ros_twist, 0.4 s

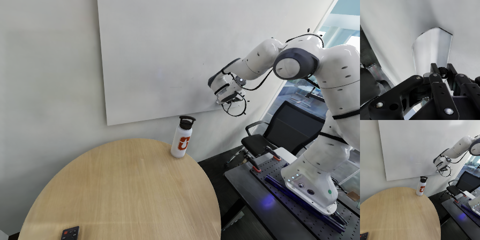R 663 -119 270, 55 -53 -65, 75 -4 67, 17. Camera -10 800 671, 66 -53 -54, -50 -84 21

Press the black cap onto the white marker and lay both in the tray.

twist: {linear: {x: 0.016, y: 0.004, z: -0.029}, angular: {x: 0.01, y: 0.00, z: -0.01}}
gripper: {position: 0.000}
